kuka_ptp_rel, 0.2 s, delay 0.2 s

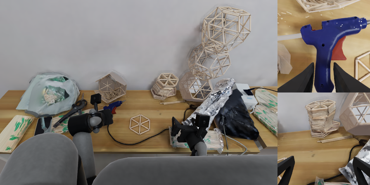R joints 54 35 -7 -146 16 3 12, 386 -138 123, 97 10 -20, 6 -98 -19, 90. L joints 30 5 12 -141 11 73 -13, 451 203 65, 64 -21 -74, 3 -95 30, 29. Torso joints 603. Base. Camera 63 63 634, 69 -1 -72, -2 -100 0

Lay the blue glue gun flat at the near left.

R: GRIP(89.4)
L: PTP_REL {A1 1.22, A2 -2.09, A3 -3.05, A4 -1.42, A5 0.00, A6 0.05, A7 1.53}
L: GRIP(0.0)
